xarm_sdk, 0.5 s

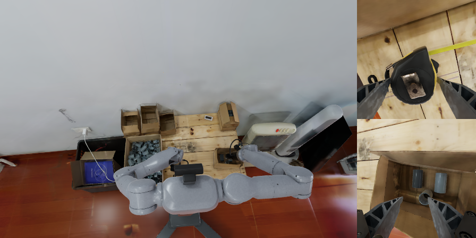R 266 -322 118, 20 27 -94, 0 -96 -27, 39. L 263 48 61, 2 0 -100, 96 -29 2, 71. Camera -115 48 1461, 47 -3 -88, -7 -100 -1
right.set_servo_cartesian([266.5, -322.0, 117.5, -163.9, -11.2, -3.4])
right.set_gripper_position(418)
left.set_servo_cartesian([262.9, 47.5, 61.1, 179.1, -0.4, 73.0])
left.set_gripper_position(773)

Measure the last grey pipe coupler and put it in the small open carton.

right.set_servo_cartesian([257.7, -338.0, 170.3, -163.7, -11.9, -4.2])
right.set_gripper_position(421)
left.set_servo_cartesian([258.1, 46.7, 32.5, 180.1, 0.0, 73.2])
left.set_gripper_position(630)
